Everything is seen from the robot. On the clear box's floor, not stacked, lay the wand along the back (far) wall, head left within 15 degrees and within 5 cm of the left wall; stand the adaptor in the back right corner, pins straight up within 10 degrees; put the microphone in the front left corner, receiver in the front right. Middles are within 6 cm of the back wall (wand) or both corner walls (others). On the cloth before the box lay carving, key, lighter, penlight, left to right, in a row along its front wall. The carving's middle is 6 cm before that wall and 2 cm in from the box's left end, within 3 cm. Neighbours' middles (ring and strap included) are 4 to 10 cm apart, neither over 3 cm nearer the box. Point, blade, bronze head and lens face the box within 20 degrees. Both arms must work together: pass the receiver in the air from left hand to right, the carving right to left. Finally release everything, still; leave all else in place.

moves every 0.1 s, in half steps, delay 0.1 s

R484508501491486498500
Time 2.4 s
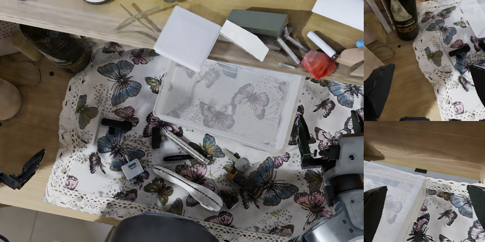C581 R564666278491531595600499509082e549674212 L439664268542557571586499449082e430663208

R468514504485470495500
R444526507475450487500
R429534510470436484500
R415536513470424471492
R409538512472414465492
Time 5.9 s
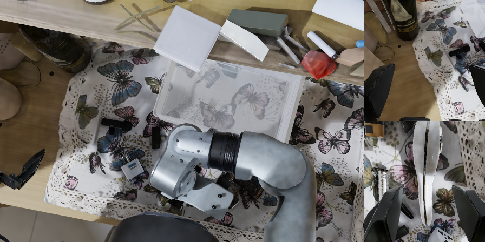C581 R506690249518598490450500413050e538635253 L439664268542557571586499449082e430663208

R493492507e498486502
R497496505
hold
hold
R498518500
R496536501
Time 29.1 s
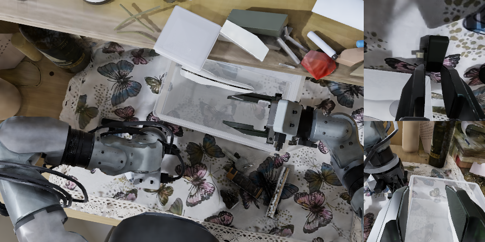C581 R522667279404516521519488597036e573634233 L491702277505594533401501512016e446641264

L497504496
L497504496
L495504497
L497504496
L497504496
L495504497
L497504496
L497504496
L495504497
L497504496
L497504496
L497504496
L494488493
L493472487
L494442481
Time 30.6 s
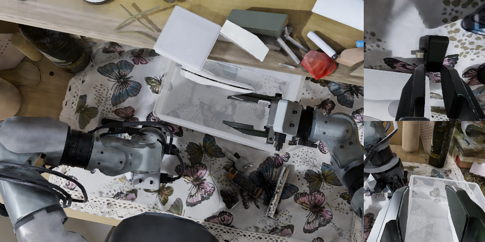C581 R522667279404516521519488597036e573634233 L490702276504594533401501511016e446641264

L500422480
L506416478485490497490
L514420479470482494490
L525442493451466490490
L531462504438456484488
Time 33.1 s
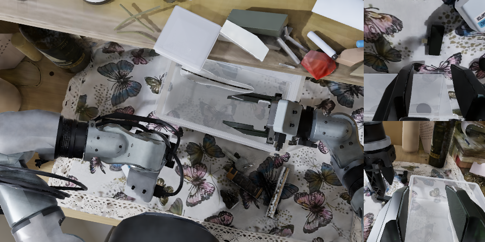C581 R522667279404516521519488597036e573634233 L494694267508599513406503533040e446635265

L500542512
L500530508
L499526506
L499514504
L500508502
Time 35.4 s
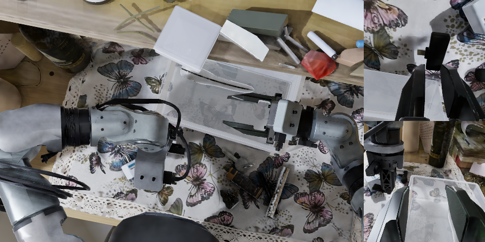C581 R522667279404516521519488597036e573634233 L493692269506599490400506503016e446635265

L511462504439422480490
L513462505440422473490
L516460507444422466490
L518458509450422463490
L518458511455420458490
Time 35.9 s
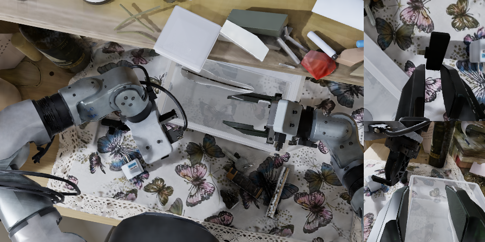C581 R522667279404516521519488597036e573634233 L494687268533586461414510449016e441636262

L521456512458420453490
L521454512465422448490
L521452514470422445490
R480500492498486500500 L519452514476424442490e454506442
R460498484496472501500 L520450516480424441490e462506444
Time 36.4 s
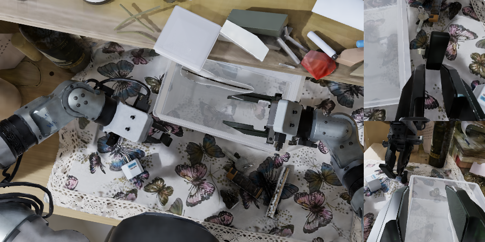C581 R521667279403516519517488598036e571634234 L496681269582553479471507405016e429636251

R442496477492458502500 L518448521491432445490
R436498474490452502500 L517446523498438451490
R442498477490456502500 L511460516500452461490
R456498482492466502500 L506470511500462469490
R478498492496482501500 L502482508500480482490
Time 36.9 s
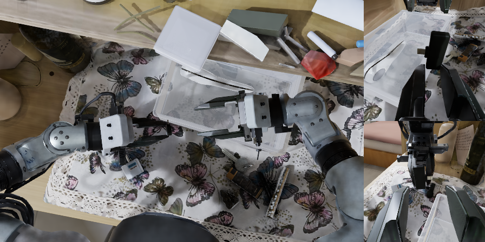C581 R509667273402514487486493599036e566637241 L499674272596525515514505401016e424637243

R491498498498494500500 L501490504500492492490
L500494502
hold
hold
hold
hold
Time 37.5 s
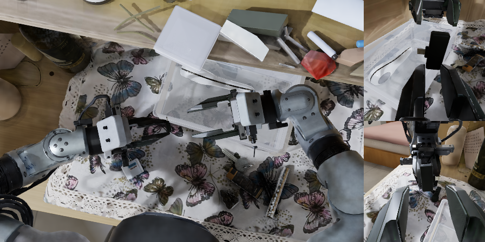C581 R507666273403514482481494598036e563637243 L499673273596519520520504402016e424638242

R479500498500498498500
R460500496
R456504493
R459510490
R467510490
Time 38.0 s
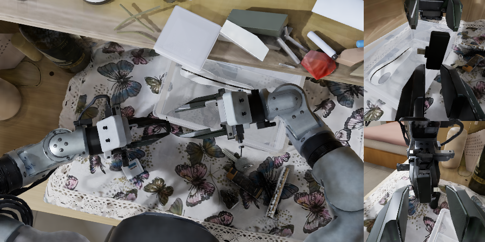C581 R502666273403514482481494598036e562637244 L499673273596519520520504402016e424638242

R474510491
R484508493
R491506496
R497504496499498496464
R497504496499498496464
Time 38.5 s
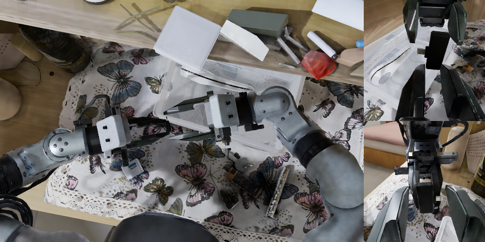C581 R498666272403514482481494598029e561637245 L499672273596519521520504402016e424638242

R499504496500498498479
R500504498500500500485
R500504498500500500485
R500504498500500500485
hold
hold
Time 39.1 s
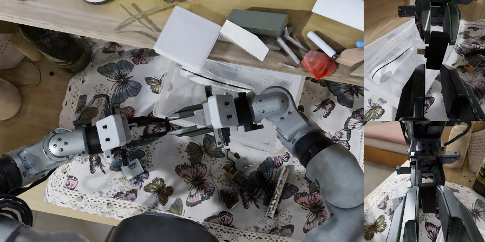C581 R497667272403515481480494598016e561636245 L499673273596520521521504402016e424638242

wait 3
L502498500500500498514
L502498500502500498514
L500500500500500500511
L496506503
L496506503
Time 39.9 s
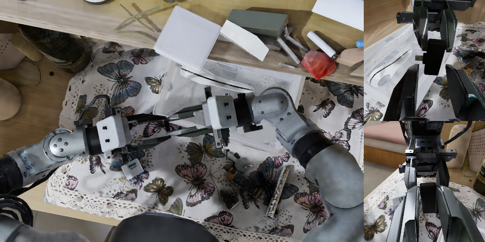C581 R497667271403515481480495598016e561637245 L499672272596518520520504402028e424638242

L498504502
hold
R515496503 L483498497
R532494508500502498490 L468494494
R547500513507512486490 L448496494500506510500
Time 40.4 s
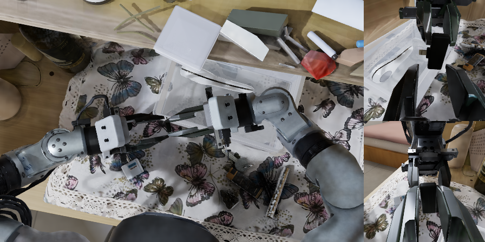C581 R499667271403515480479495598016e562635244 L497672272596520521520504402029e424636241

R554508516513520473490 L437502501500510518500
R555528509515530452490 L427518515499518543500
R554542505514538438490 L427530525496526560500
R560554502505544425490 L421542534491530577505
R563564499498548419490 L413550536488528584505
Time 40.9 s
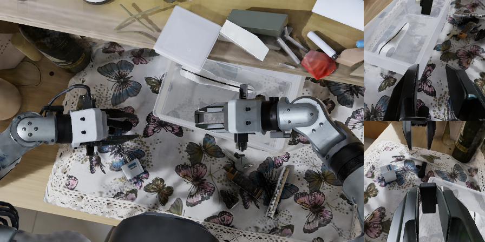C581 R513670276413549508501485599016e568623238 L482675274586551504500507400031e423628240

R569568500485554415490 L415548535488524582505
R576570501477558417490e484458501 L421544532489518576500
R582566500467560419490e467474527 L436534527492512561500
R582558500462560422490 L446526523493506548500
R580544504457562429490 L466514515497502527500
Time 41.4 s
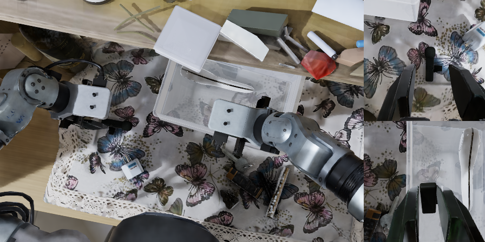C581 R527682276463591521531491595016e563613239 L468683280550586487482495402035e426631245

R587542507452568434490 L481506508498498513500
R581540506452566442490 L493500504
R579538507453564450490 L497500505
R564544505464550464490 L499498504
R555552507478538474490 L499498504
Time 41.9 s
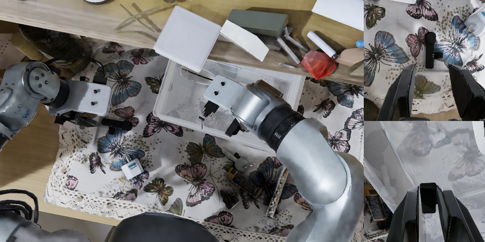C581 R537692275504599491565504576016e546617251 L466684280545588486482493402035e426631247

R543546510493520483490 L499498504
R533536512500510488490
R527524511502504491490
R520522510505502493490
R518510511505500493490
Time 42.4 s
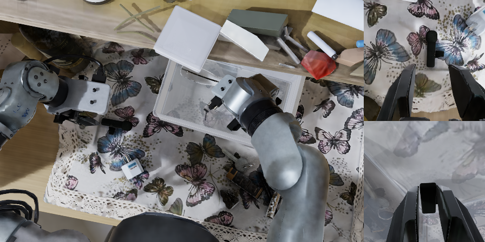C581 R540700275508598484572505570016e540627254 L466684281545588486483493402035e426631247

R516502509503500493490
R514498509503500493523
R516498507503500493523
R518498507503500493517
R517498505503500493500
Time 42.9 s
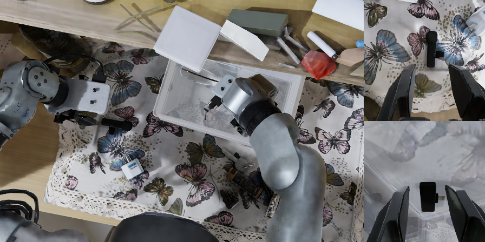C581 R540701275509598485572504569037e540628254 L466684281545588486483494402035e426631247

R513498505
R509498504
R507498503
hold
hold
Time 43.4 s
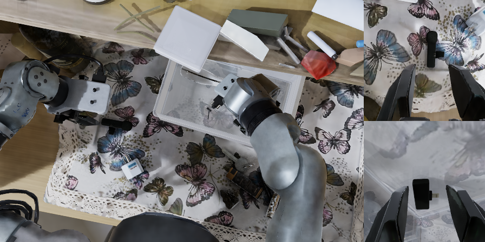C581 R542701276511598486572502569037e540627254 L466684281545588486483494402035e427632248

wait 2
R500484500 L507506496505502515500
R500468500 L515512493511502533500
R498446500 L524520485515502552500
R497434495 L521528482517500562500
R502420487496490503500 L513526483516498558500
R509412482497478505500 L502522487516496550500
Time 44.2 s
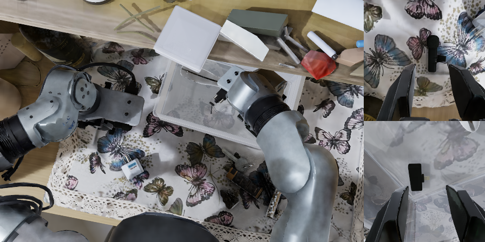C581 R543689277511599488571501571037e543619252 L473687279514599495480498402035e432633254

R523432475499454504500 L493514493508496531500
R533460471501436506500 L489508496503498516500
R538480464502416510500e584462442 L487504498501498506500
R542484463500406512500e590474431 L496502499
R542484465501398514500
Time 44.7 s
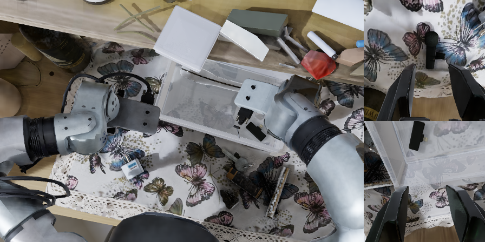C581 R553678272509599494541502591037e554606243 L472688278502600499481500402035e437634259

R536482468500394512500 L496502499
R534486469498404511500
R531488469496414509500
R522490477495432507500e533522463
R519490484497446505500e523520475
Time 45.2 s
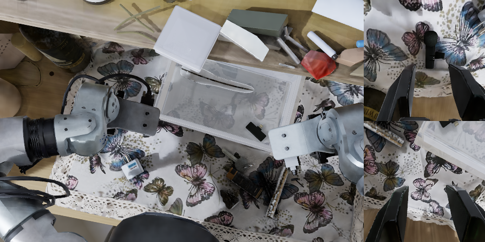C581 R565674266501600498473502596037e569605227 L472688278501600500481500402035e437634259

R504492497498466502500
R495492505500482502500
R491498504500494502500
R490500502
R490500502
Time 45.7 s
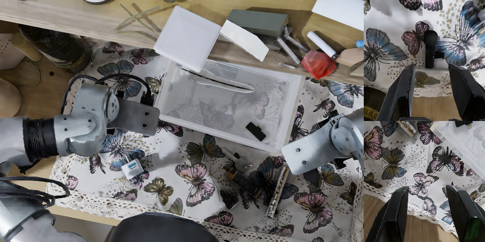C581 R567673265500600498461502592037e572607224 L472688278501600500481500402035e437634259

R490500502
R492500502
R494500501
hold
hold
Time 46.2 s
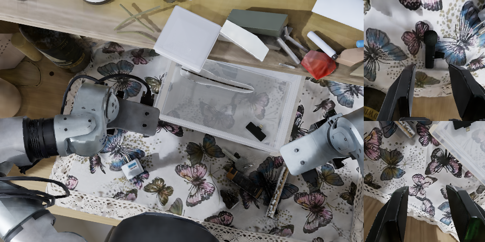C581 R566673266500600498460502592037e572607224 L472688278501600500481500402035e437634259

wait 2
L497500505488500492500
L494502509476500484500
L495516513469500478500
L500528510467504476500
L507540503478504484500
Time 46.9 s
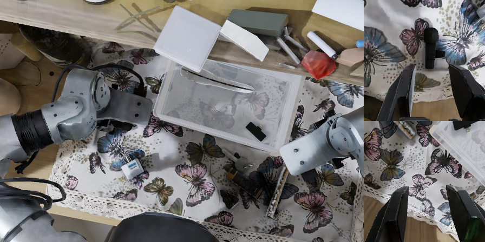C581 R566673266500600498459502591037e572607224 L470692279510598484481486403035e436635258

L514544497490502490500
L513540493497500495500
L509534492
L509526494
L509522494
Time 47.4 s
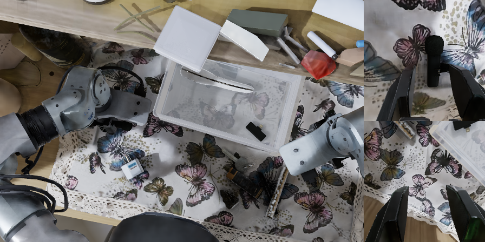C581 R566673266500600498459502591037e572607224 L471700279513597480479483404035e436639258

L507512496498500498465
L506504499498500498465
L504502497498502498480
L504500497498500498487
L504500497498500498487
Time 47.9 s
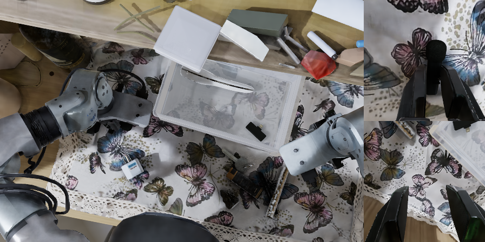C581 R566673266500600498459502591037e572607224 L471702278513597480479483404014e437641258

L504500497498500498487
hold
hold
hold
hold
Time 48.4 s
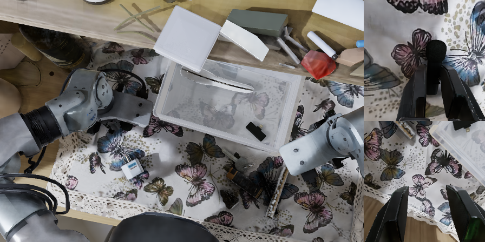C581 R566673266500600498459502591037e572607224 L472702278514597480479483404014e437640258

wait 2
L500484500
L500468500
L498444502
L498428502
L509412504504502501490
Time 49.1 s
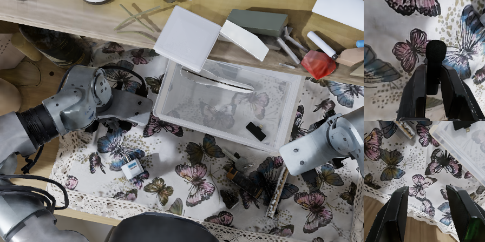C581 R566673266500600498459502591037e572607224 L472695278514597479478482404014e437638259

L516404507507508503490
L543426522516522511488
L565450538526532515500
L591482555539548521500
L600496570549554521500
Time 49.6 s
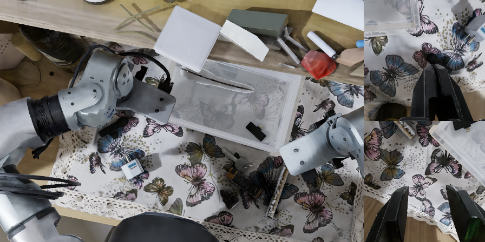C581 R566673266500600498459502591037e572607224 L485679283504599490458493409000e444631264

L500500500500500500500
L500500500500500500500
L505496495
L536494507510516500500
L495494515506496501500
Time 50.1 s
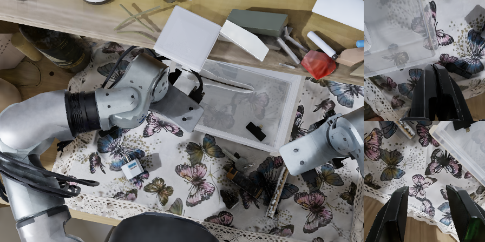C581 R566673266500600498459502591037e572607224 L491680283501600494447495415000e452631267

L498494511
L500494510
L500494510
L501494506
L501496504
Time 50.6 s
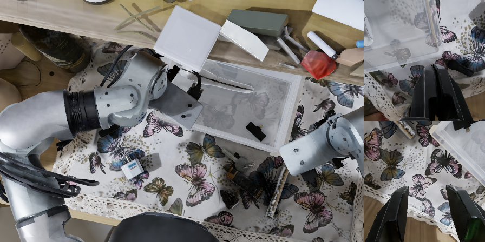C581 R566673266500600498459502591037e572607224 L491680285500600495448496414000e452630267

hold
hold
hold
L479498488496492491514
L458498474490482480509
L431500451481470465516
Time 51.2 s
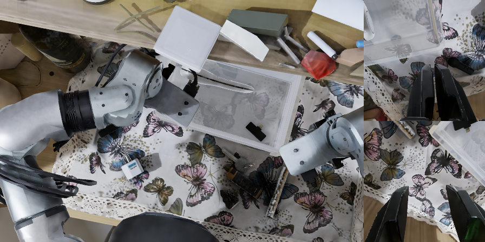C581 R566673266500600498459502591037e572607224 L488680285503600496452498412007e448630265

L420498439477466456510
L425500444481452457517
L443502452488444462512
L471514477491432486510
L491526496491424504505
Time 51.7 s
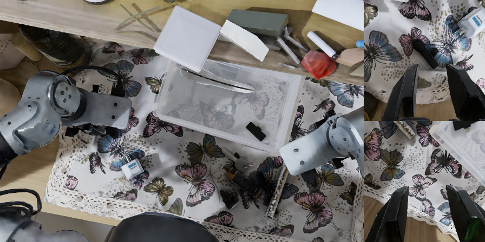C581 R566673266500600498459502591037e572607224 L468681276531595492490495401031e428629248

L501534504487426515505
L486538503482426522500
L486530501483440518500
L486522501484452513500
L489514496489472508500
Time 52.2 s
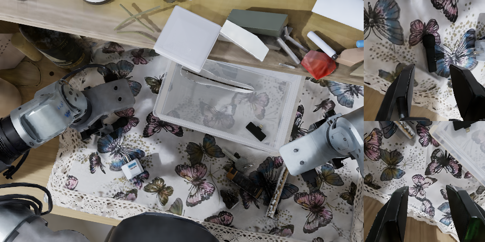C581 R566673266500600498459502591037e572607224 L469687278523597500539491409037e430633253

L494508493493488504500
L496506491494496501500
L498506490
L498506492
L498506492
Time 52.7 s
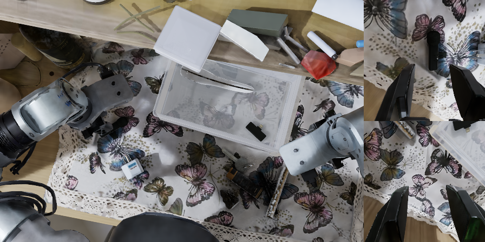C581 R566673266500600498459502591037e572607224 L468688278521598500547490413037e432635254

L499504494
L499504494
L499502496
hold
hold
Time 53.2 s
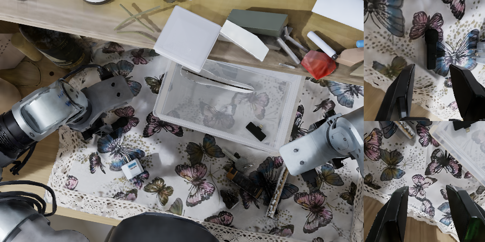C581 R566673266500600498459502591037e572607224 L468688277521598498547488413037e432635254

hold
L504520499
L508540500
L513550502
L513548504
L509540504
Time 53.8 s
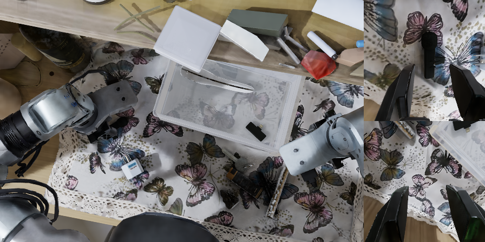C581 R566673266500600498459502591037e572607224 L470696276522598496547486413037e432639254

L506534507
L504526507
L503522505
L503512505502500502463e505496505
L501506504502500502463e503492505
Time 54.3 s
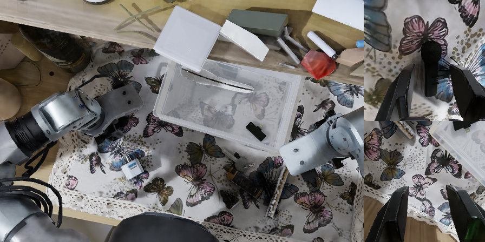C581 R566673266500600498459502591037e572607224 L471702278521598499548489413022e434642255

L501504496498500500478
L499504494498500500485
L499504494498500500485
L499504494498500500485
L499504494
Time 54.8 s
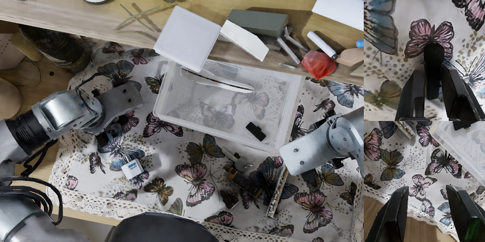C581 R566673266500600498459502591037e572607224 L471702278521598499548489413016e434641255

L499504494
L499504496
L499504494
L499504494
L499504494
L499504494
L499504496
L499504494
L499504494
L499504494
L499504494
L499504494
L499486494
L499470494
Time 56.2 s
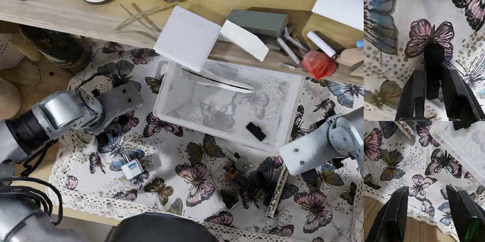C581 R566673266500600498459502591037e572607224 L471702278521598499549489413016e434641255

L500440498
L504418507
L509402504502510500490
L515396503500518500490
L528420509500538502490
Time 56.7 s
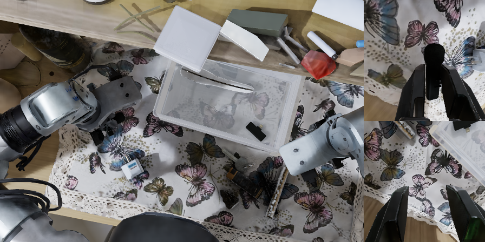C581 R566673266500600498459502591037e572607224 L472687277522598497545487412016e435634257

L533454512501552504490
L551486518503576504490
L562498522503590504490
L567502527505598503490
L566500532506600501490
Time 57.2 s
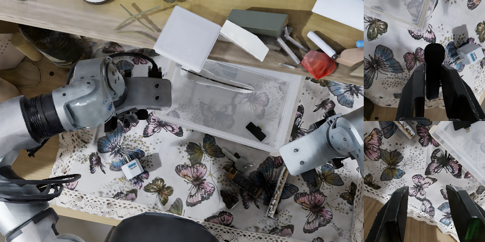C581 R566673266500600498459502591037e572607224 L484679279518597485496485401016e444626263

L570498533506602501490
L573494536506602499490
L566496536508594498490
L559498537508586498490
L543528530508566498490
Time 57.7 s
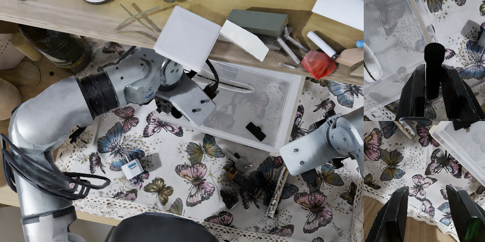C581 R566673266500600498459502591037e572607224 L500680284504597476429486431016e460629269

L532556526506550499490
L515570522506526499490
L508570519508512498490
L501554516508502498490
L503542514506502499490e518512496
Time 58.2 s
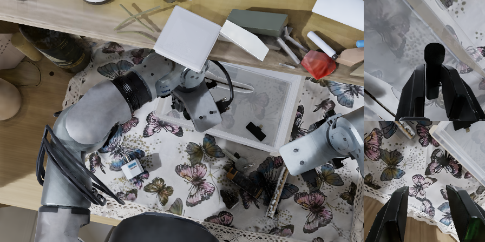C581 R566673266500600498459502591037e572607224 L505696286498597476412486454016e472638269

L502528512e518504496
L504520509
L506506509
L506498507
L504494507504500497522
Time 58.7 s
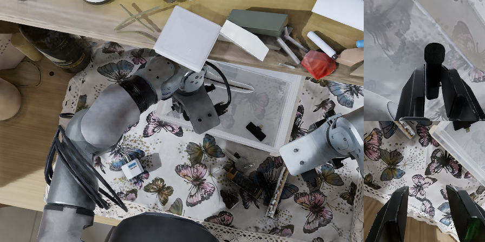C581 R566673266500600498459502591037e572607224 L505702287497597477412487454016e474641268

L505494505504500497522
L505494505504500497517
L507494505
L505496505
L501496504
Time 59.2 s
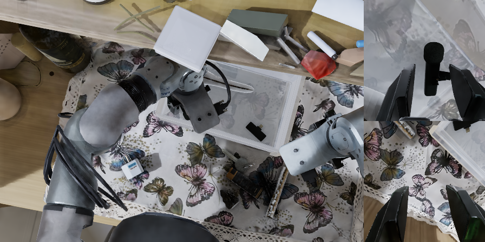C581 R566673266500600498459502591037e572607224 L505701287498598478412488454037e474641268

L500496502
L500496502
L498498502
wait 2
L499484504
L502470508
